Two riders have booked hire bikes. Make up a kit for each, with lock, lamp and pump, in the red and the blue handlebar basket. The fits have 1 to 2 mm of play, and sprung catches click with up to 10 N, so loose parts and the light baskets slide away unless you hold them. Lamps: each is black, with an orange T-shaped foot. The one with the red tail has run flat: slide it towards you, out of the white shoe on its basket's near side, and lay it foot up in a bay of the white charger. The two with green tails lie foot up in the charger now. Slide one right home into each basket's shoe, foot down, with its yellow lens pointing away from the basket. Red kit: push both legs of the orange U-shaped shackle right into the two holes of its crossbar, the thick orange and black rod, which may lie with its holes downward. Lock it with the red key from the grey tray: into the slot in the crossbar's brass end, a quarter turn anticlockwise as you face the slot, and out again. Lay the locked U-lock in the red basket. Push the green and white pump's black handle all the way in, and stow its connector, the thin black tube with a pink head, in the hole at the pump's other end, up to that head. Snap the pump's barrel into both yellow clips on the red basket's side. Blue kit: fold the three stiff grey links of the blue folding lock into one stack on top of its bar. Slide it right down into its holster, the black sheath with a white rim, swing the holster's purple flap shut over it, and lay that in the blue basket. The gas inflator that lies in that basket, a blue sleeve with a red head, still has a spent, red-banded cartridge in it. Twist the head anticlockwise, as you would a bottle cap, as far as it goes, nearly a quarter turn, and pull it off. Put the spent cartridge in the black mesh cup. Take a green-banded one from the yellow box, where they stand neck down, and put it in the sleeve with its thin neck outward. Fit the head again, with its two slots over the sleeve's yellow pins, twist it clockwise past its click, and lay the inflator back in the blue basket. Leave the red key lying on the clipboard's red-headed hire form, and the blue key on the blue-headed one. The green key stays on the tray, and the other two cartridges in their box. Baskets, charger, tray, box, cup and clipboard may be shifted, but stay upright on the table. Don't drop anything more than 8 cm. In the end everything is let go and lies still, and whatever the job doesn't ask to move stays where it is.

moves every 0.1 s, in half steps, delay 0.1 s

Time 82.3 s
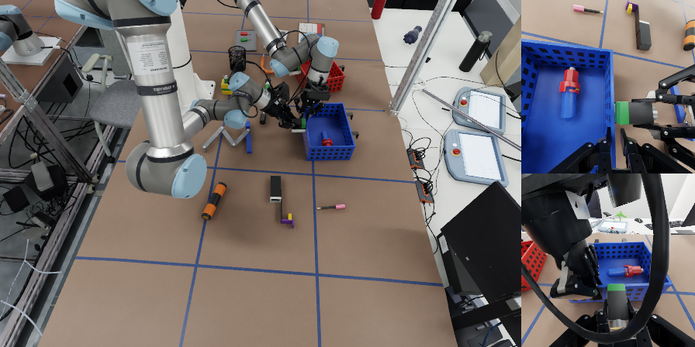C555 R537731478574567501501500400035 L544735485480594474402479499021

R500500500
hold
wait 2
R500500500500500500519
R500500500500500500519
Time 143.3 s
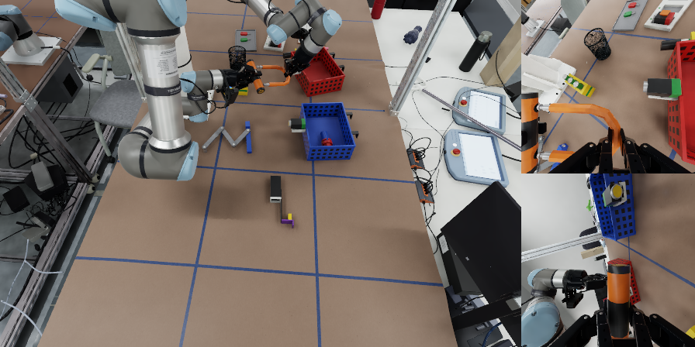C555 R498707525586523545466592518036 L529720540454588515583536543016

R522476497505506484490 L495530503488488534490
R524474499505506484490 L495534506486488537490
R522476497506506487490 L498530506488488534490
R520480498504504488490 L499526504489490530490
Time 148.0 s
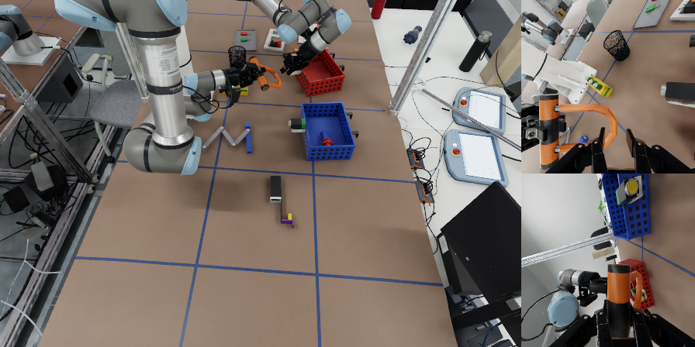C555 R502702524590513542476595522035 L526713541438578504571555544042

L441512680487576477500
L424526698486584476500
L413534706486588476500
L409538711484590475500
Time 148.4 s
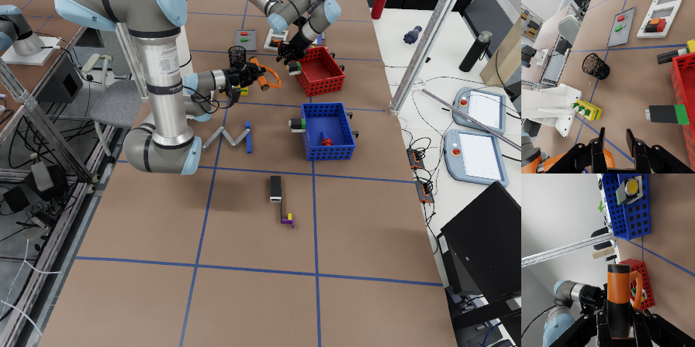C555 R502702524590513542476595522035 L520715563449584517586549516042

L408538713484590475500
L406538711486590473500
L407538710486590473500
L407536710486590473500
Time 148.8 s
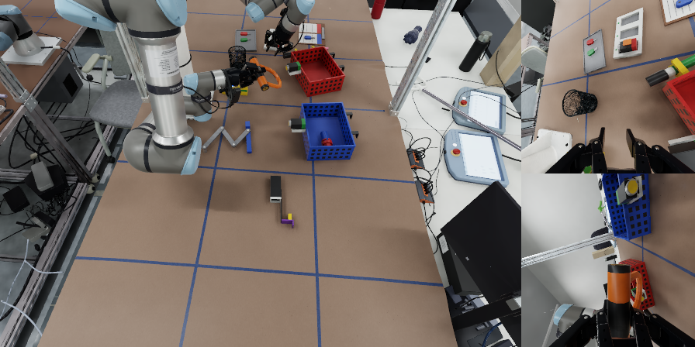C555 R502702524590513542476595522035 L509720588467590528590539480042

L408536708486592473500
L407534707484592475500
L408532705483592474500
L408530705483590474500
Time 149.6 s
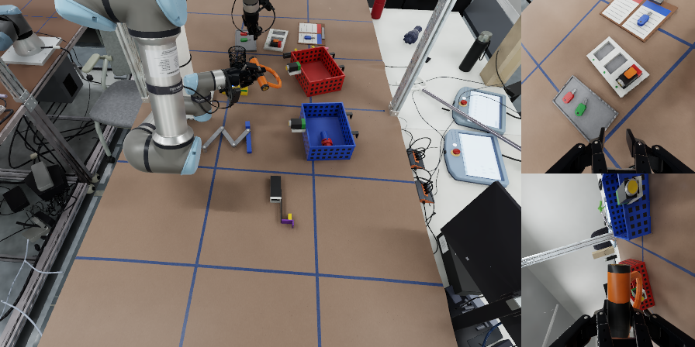C555 R502702524590513542476595522035 L487730639510596524555515418042

L409524701484590475500
L409522701484590475500
L421520683486580476500
L431516664488572480500
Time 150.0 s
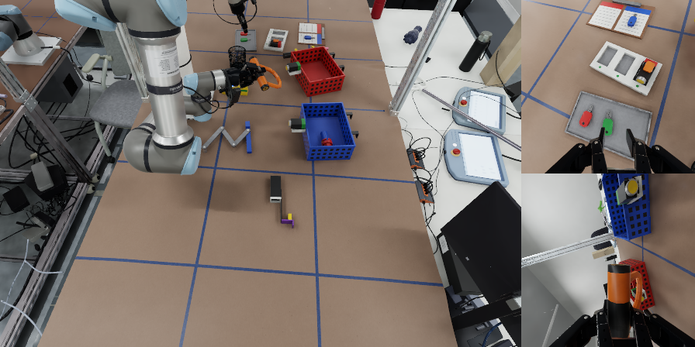C555 R502702524590513542476595522035 L475735663527596511522505403042

L453506616491550485500
L471500574495532491500
L485498542497518495500
L494498521497510498500
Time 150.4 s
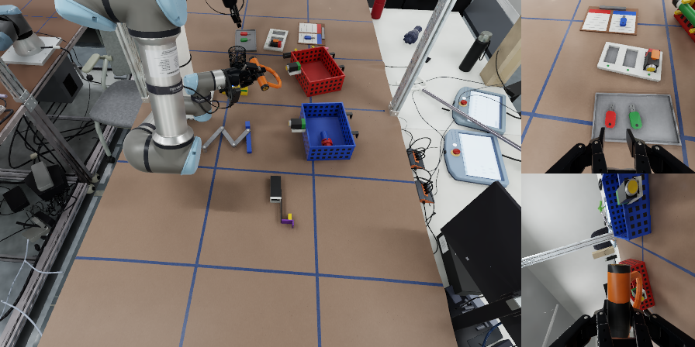C555 R502702524590513542476595522035 L470736676534594502502501400042

L497498510
L498498506
hold
hold
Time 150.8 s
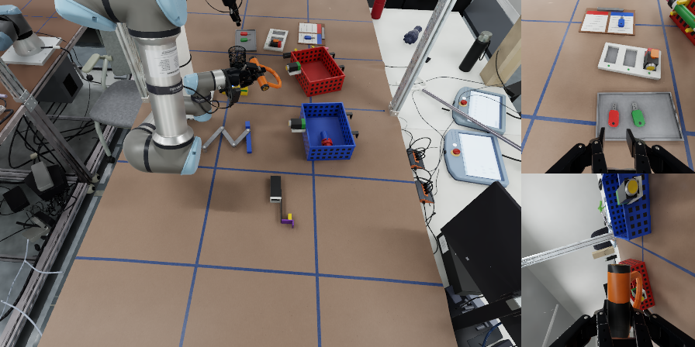C555 R502702524590513542476595522035 L470736678535594500500500400042

hold
hold
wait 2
L511526499502506501500
L521550499500512500500
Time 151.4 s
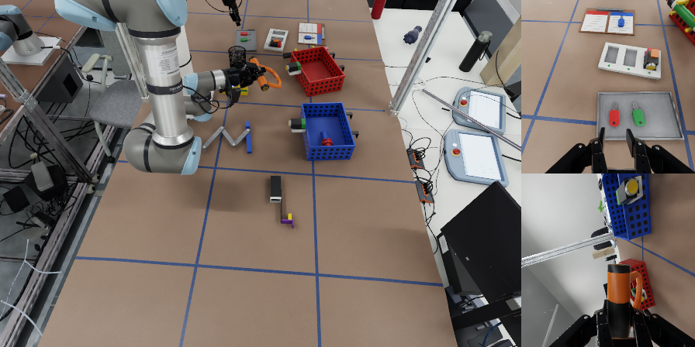C555 R502702524590513542476595522035 L470736678535594500500500400042

L528572500500512500500
L532586498500510500500
L530580498500506500500
L525570497
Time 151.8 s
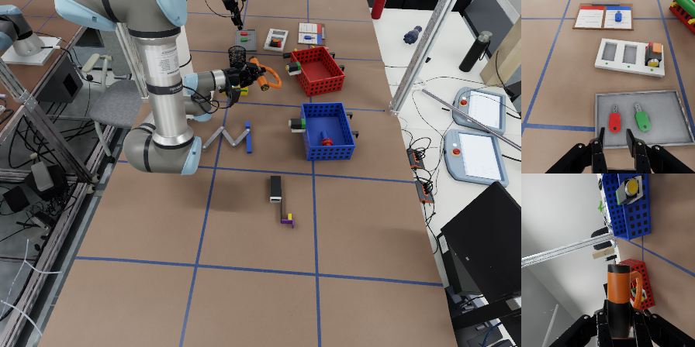C555 R502702524590513542476595522035 L473744678534594499495500400042

L518548497
L512530497
L507516498
L504508498
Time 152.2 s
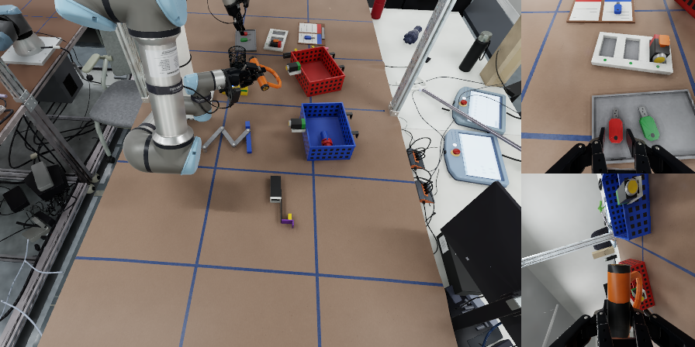C555 R502702524590513542476595522035 L475750678534594499494501400042

L503504500
hold
hold
hold
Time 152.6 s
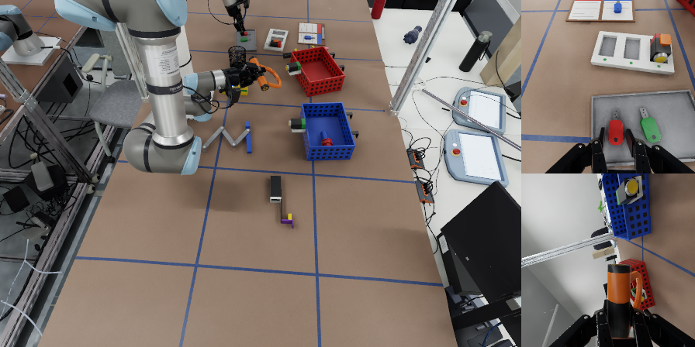C555 R502702524590513542476595522035 L475750678534594498494500400042

hold
hold
L498500499500500500460
L498500499500500500460
L500500500500500500460
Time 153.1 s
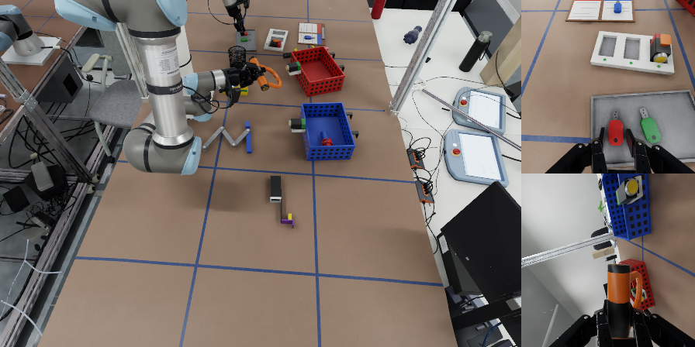C555 R502702524590513542476595522035 L475750678534594498494500400042

hold
L498500499500500500466
L498500499500500500475
L498500499500500500475
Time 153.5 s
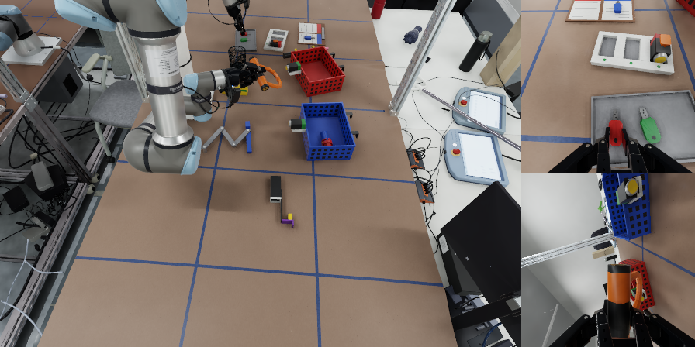C555 R502702524590513542476595522035 L475750678535594498494500400025

L500500500500500500475
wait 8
R502486494482492491490 L500472500
R504474485463482479490 L500444500
R505460478444472468490 L500414484493500505490
R508450473428466458490 L499394469490500510490
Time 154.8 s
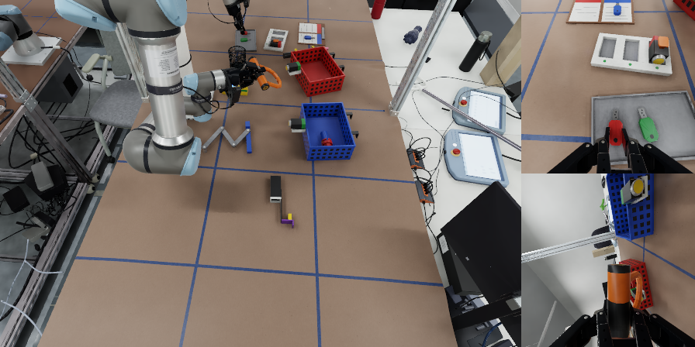C555 R502701523588513545480597512035 L475747678534594498494500400025

R509448482422462451490 L500376426476498524490
R509450492417460447490 L502364389463498534490
R508458512415460443490 L504354357452496544490
R509464527416460441490 L504346337445496550490
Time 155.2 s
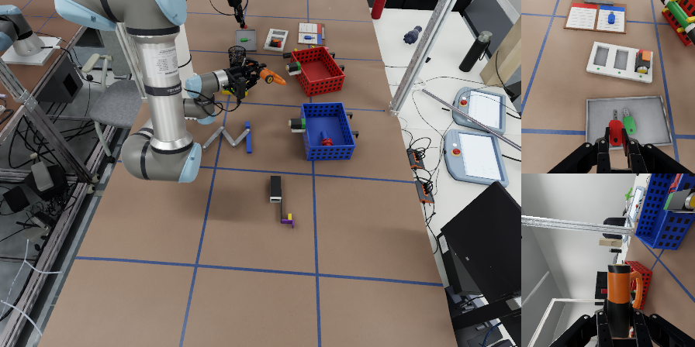C555 R503695522583512555501598478035 L475732669524596489496489401025

R511472544417460437490 L504342322440496552490
R511478557419460435490 L505338317438496553490
R512480566421460432490 L505334317438498553490
R512482571422460431490 L505334317436498554490
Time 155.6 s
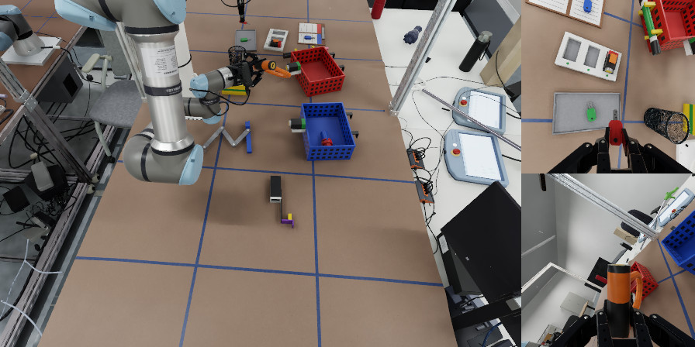C555 R504692527576512564531581449035 L476714648503594465504465406025

R510486574425460427490 L505334320438496555490
R510486577426460426490 L505334320438496555490
R509488579429460423490 L505336323441496555490
R509488579430460421490 L506336326441496555490
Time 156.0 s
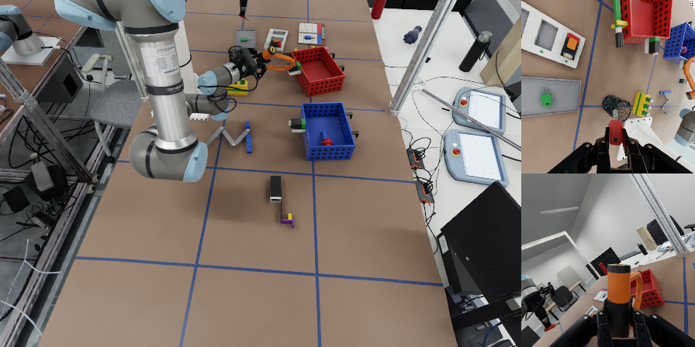C555 R505690536567512573560548436035 L476695625484579441517443419025

R509488581432460418490 L503340329441498555490
R508490583435460418490 L504342332442498554490
R509492589438460415490 L509370351449498549490
R508496596440460414490 L515396369456500542490
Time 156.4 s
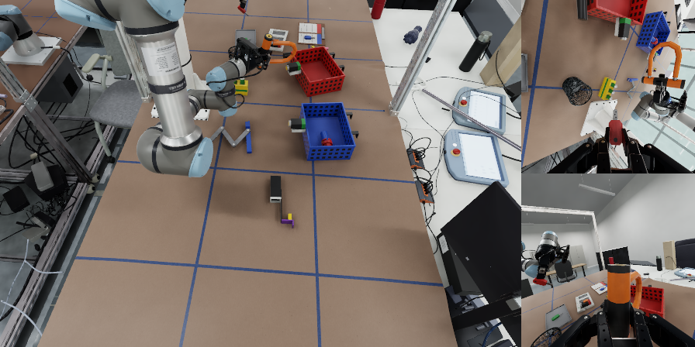C555 R506689546558512580580507441035 L477676604470557423533430436025

R508502611443460411490 L526444400471500530490
R508508624446460411490 L537484425482500519490
R511516644449460411490 L533502452491500511490
R511522660450460409490 L525510472495500506490
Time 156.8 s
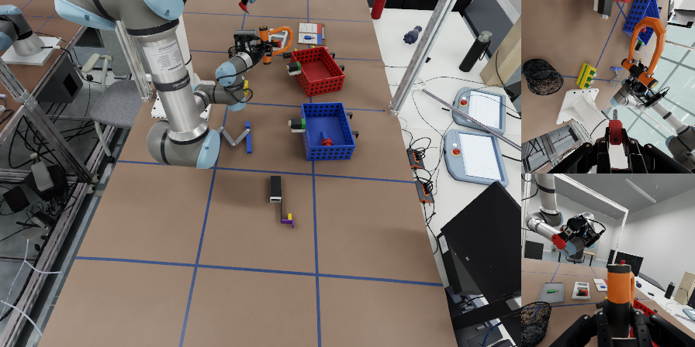C555 R507690560549513586583464459035 L480669592464544417541428444025

R511524657456462414490 L515508484
R510524651459466419490 L507504491
R508518611470474441490 L504502495
R507510575480484461490
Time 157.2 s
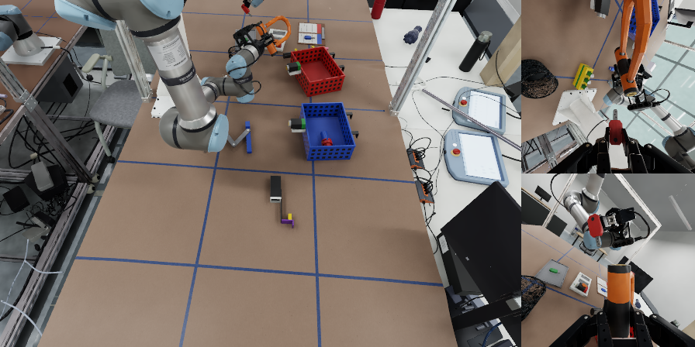C555 R508693578539514591570431481035 L482670591464542417542428445025

R505504542489490478490
R504500521496496489490
R503500510
R503498505
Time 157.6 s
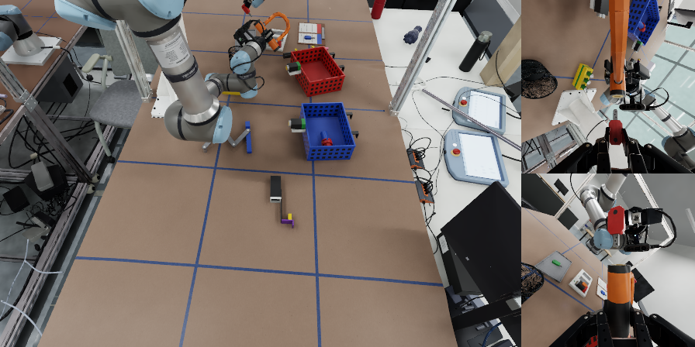C555 R508694583537515592564424487035 L482670590464542417542428445025

R503498502
hold
hold
hold
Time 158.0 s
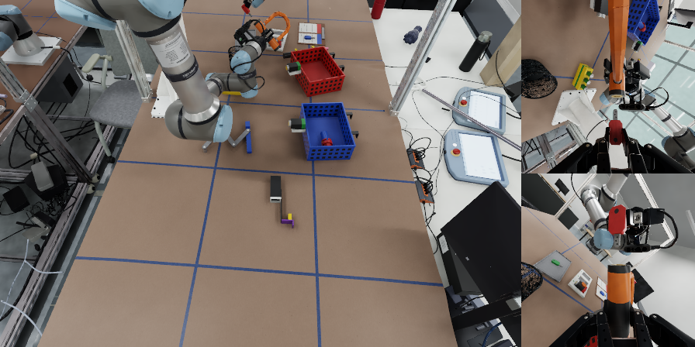C555 R508694584537514592563424486035 L482670590464542417542428445025

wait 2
L505502497501502498490
L512506494502504497490
L517510491504504495490
L523514490505506494490
L526516490507506495490
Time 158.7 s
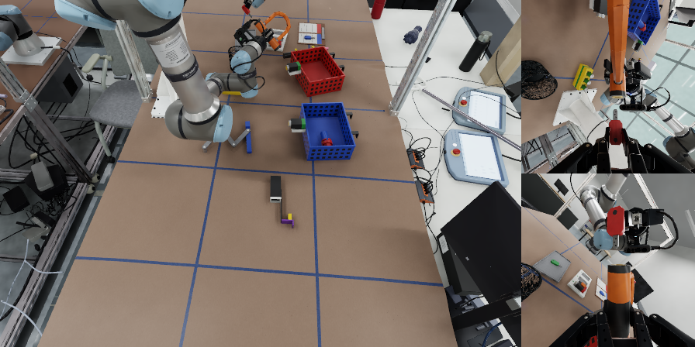C555 R508694583537514592563424486035 L483671589463543418540428444025

L526516490505506497490
L523514490
L521514493
L518512494
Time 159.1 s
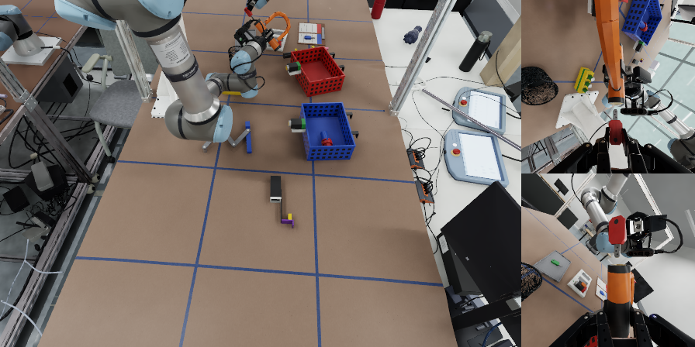C555 R508694583537514592563424486035 L486673588462545420538428441025

L518512494
L518514494
L518514494
L519516492
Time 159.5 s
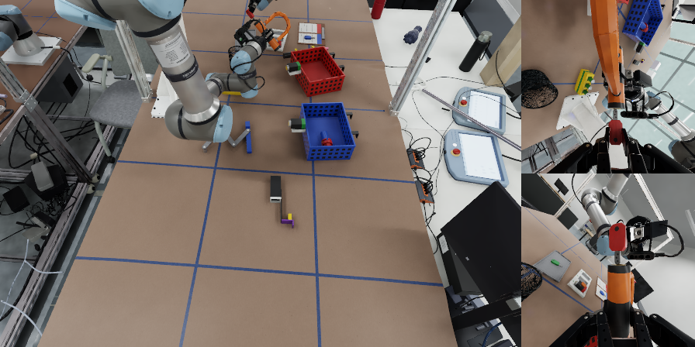C555 R508694583537514592563424486035 L487674587461546420538429441025

L520516491
L520518491
L520518491
L515514494
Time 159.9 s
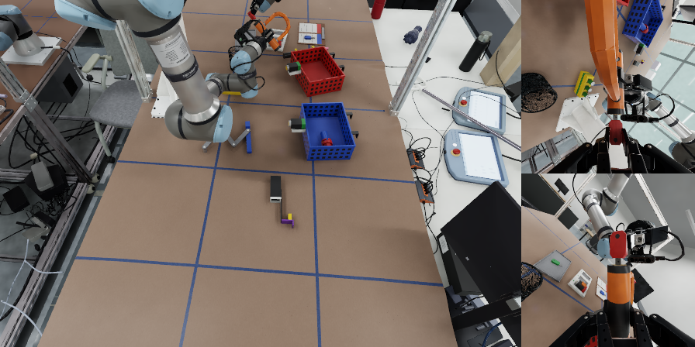C555 R508694583537514592563424486035 L490676586461546420538429441025

L511510496
L507506498
L504504498
hold
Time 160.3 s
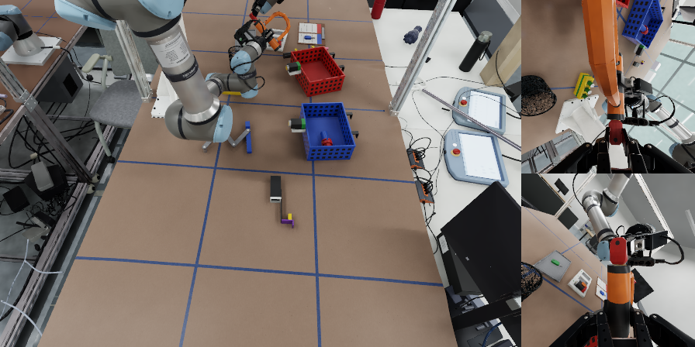C555 R508694583537514592563424486035 L491677586461546420538428441025

hold
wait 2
L500500500492492504490
L500500500487484507490
L500500500477476513490
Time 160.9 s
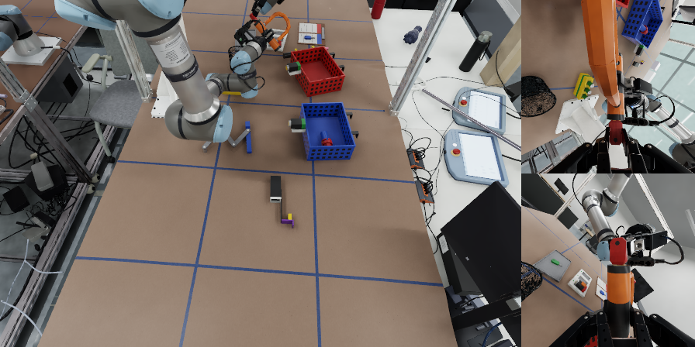C555 R508694583537514592563424486035 L491677586462544419539428443025

L502500501471470518490
L502500501464464523490
L502500501459460526490
L502500501455454528490
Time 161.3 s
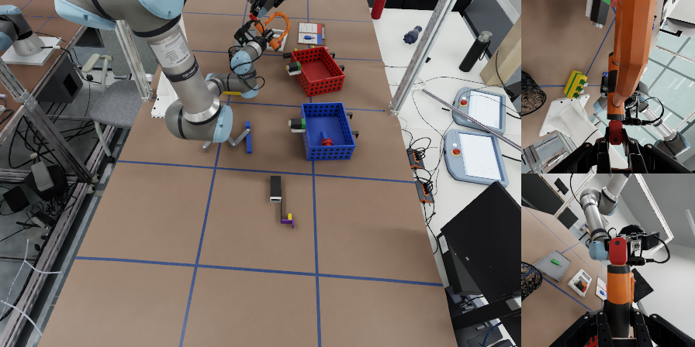C555 R508694583538514592563424486035 L491677585470531410550424458025

L500500503451452530490
L502500504448448533490
L502502504445446533490
L502502504444444535490
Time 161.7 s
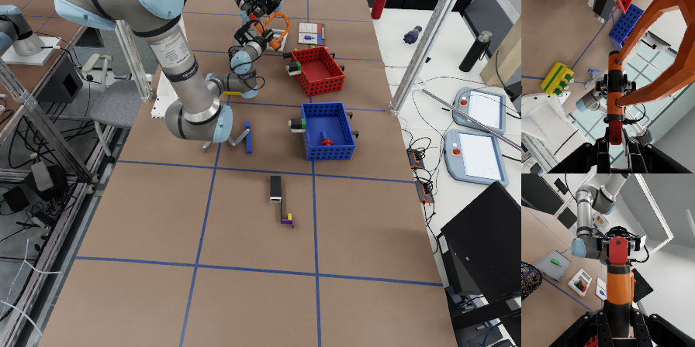C555 R508694583538514592563424486035 L490677585487508401565425485025

L503502505444442535490
L502502507443442536490
L502502507443442536490
L502504507443442536490
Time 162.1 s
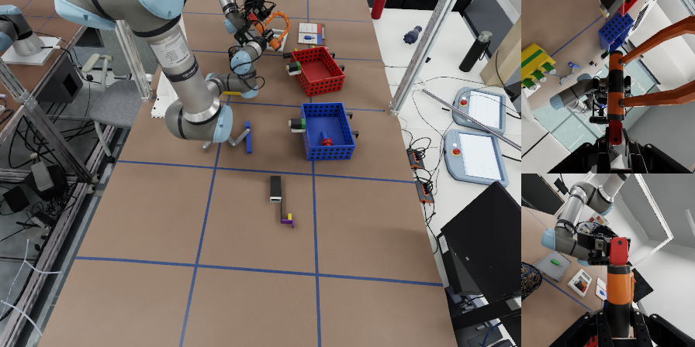C555 R508694583538514592563424486035 L490677585511484402575436519025

L502504507444442535490
L501504506444444535490
L502506504445446533490
L502506504448448533490
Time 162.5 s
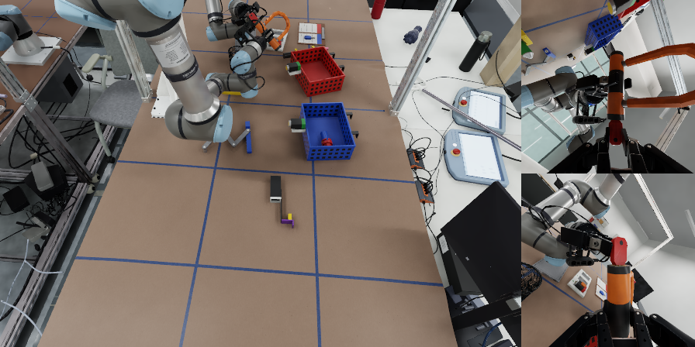C555 R508694583537514592563424486035 L490677585539463416573458553025

L502506504449450531490
L500506503454452529490
L500506503456456529490
L500506503460460524490
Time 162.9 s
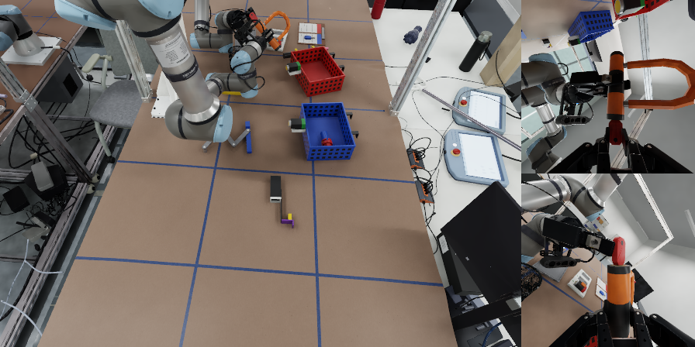C555 R508694583537514592563424486035 L490677585557454432566477571025

L500506503464464523490
L500506503474474517490
L502504501483484512490
L502504501491490508490
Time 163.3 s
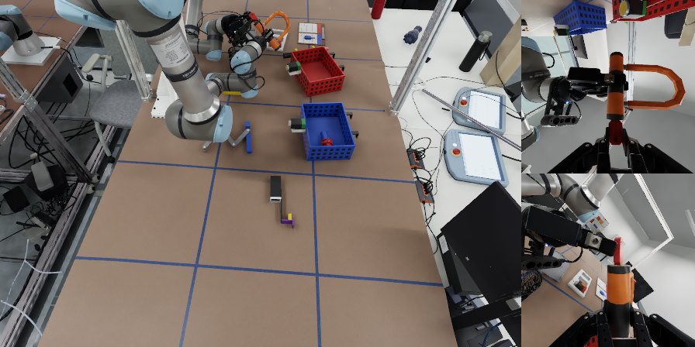C555 R508694583537514592563424486035 L490678586569451447557492582025

L502502501496496505490
hold
hold
hold
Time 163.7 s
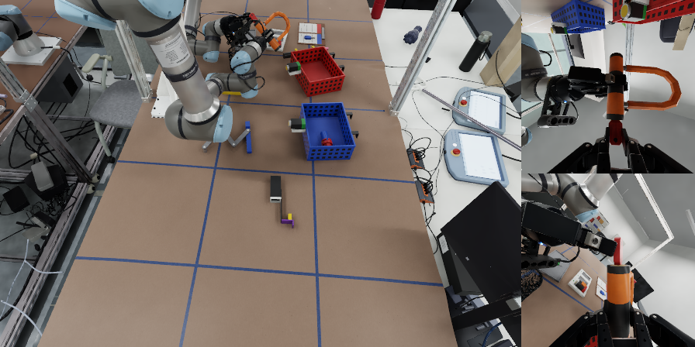C555 R508694583537515592563424486035 L490678586571451449556495583025

hold
L502500501508506496490
L502500501515514491490
L499496502519518489490
L496494505520520488490
L487486510516514490490
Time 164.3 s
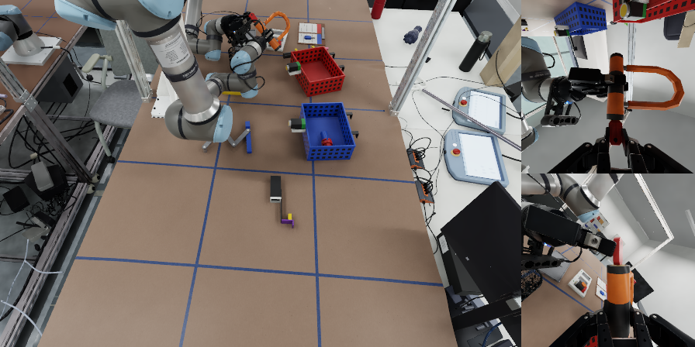C555 R508694583537514592563424486035 L490678586566452442560487579025

L480478515511510493490
L468466521505506497490
L459456526
L465460541509502505490
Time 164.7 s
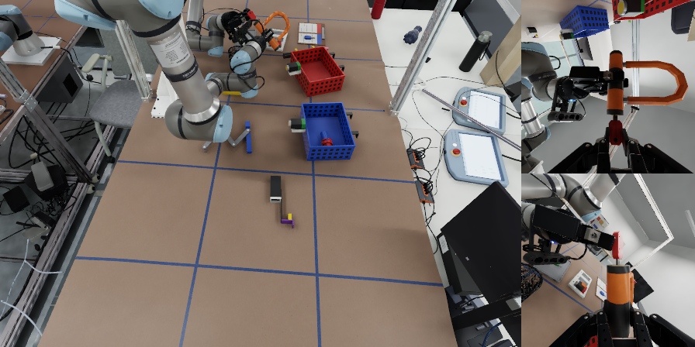C555 R508694583537514592563424486035 L487675587563453438563483576025

L473468553515502507490
L517502578536504516490
L555534598553506524490
L590564618569508532490
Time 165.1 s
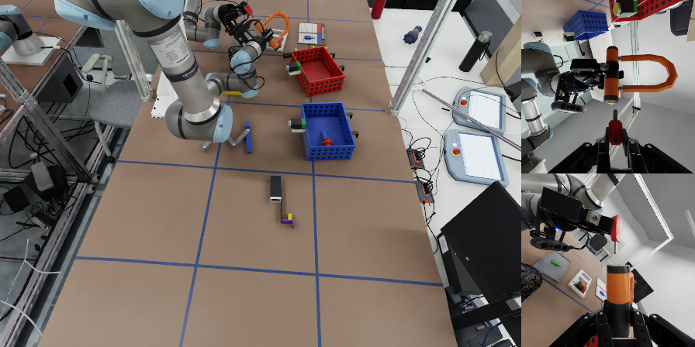C555 R508694583537514592563424486035 L487674596564465431565477572025

L615584635580508538490
L629598646587508541490
L634604653592508542490
L638610658593506543490
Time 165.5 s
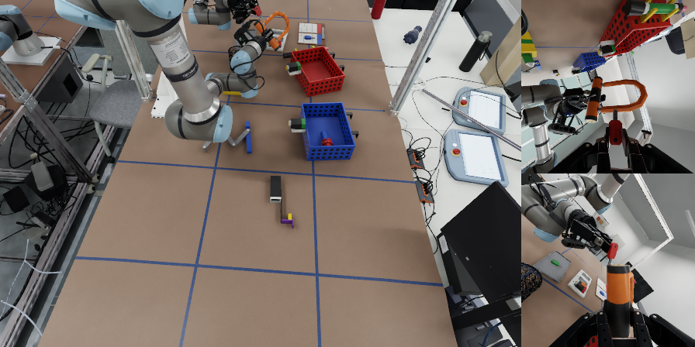C555 R508694583537514592563424486035 L499683609563495422572465560025

L639614662595504545490
L640614668594504546490
L640614670594504546490
L639610672594504546490
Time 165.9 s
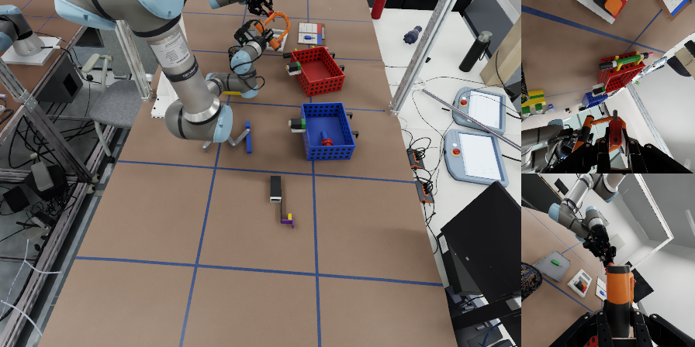C555 R508694583537514592563424486035 L516697626557536426580457541025

L636608672592504548490
L636604672592504548490
L636600670591506547490
L634596665591506547490
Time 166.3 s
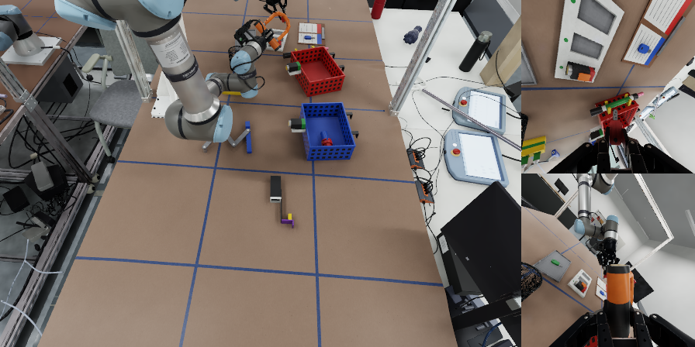C555 R508694583537514592563424486035 L533711646545572447589460522025

L633594664589508545490
L632592661589508545490
L632592661590508544490
L631592660592508545490
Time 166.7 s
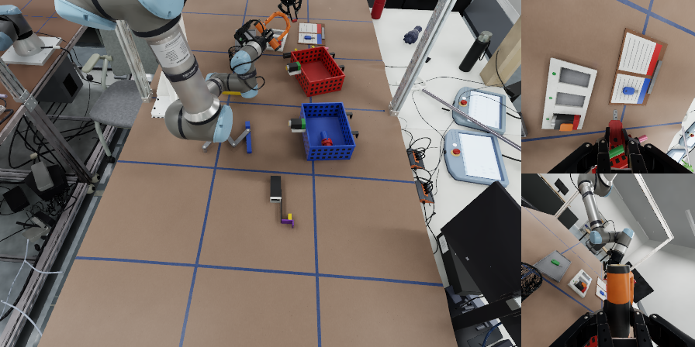C555 R508694583537514592563424486035 L551725668527595483596473504025

L631592660592510545490
L623588654588510544490
L616586646584508542490
L588588611564506533490
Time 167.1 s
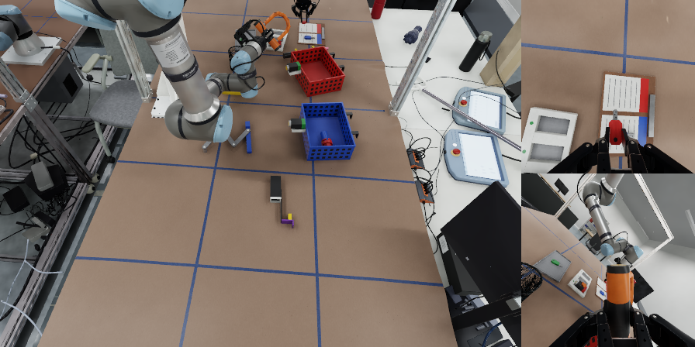C555 R508694583537514592563424486035 L565736685511598515599489495025

L562590580545504523490
L537580547527502514490
L517570524515502507490
L508548512508502503490
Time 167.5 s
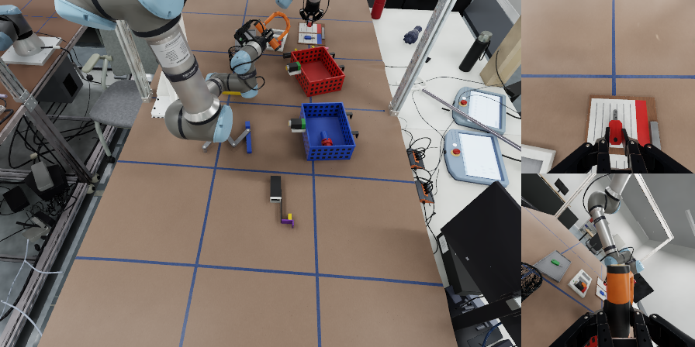C555 R508694583537514592563424486035 L572746694503594533600500492025

L505530504
L502516501
L501508498
hold
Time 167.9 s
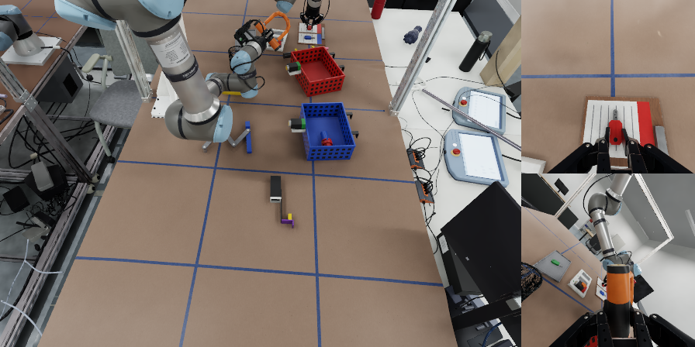C555 R508694583537514592563424486035 L573750695502594534600501491025

hold
hold
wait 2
L498500499500500500521
L498500499500500500521
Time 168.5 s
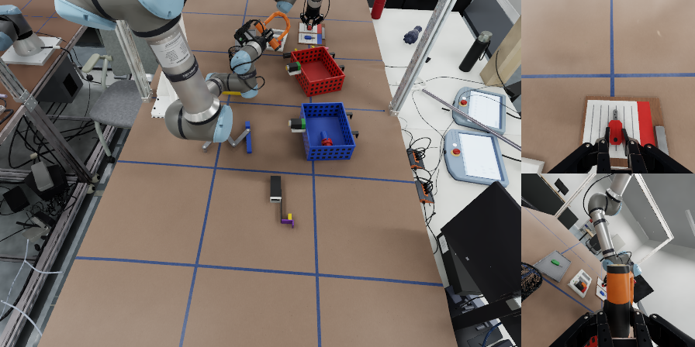C555 R508694583537514592563424486035 L573750695503594534600500491025

L498500499500500500521
L498500499500500500521
L498500499500500500521
L500498500500500500505
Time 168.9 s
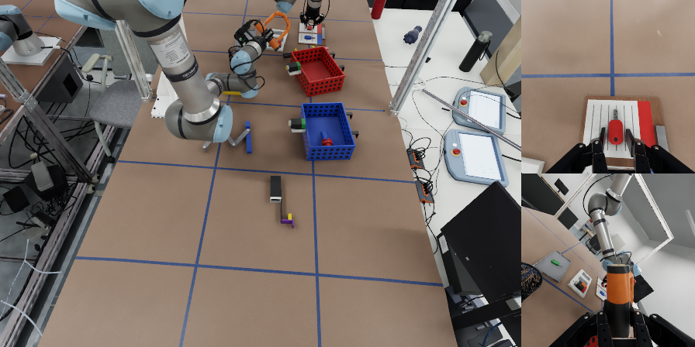C555 R508694583537514592563424486035 L573750694502594534600501491046

hold
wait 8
R533512506481512492490 L499470492
R568522511461522484490 L498440480
R604536517439536477490 L493410454496506499500
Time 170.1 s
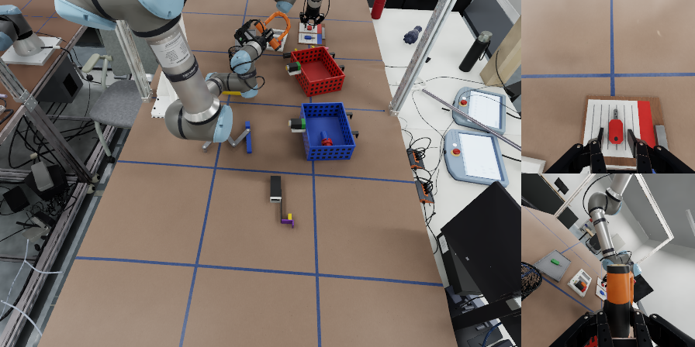C555 R511695584541519589561421489035 L573747693503594534600501491046

R632542521424544470490 L488392432492514501500
R649546521414550467490 L478390390485532503500
R657548520409552463490 L468394357476548504500
R660548520406554464490 L459400330469560506500
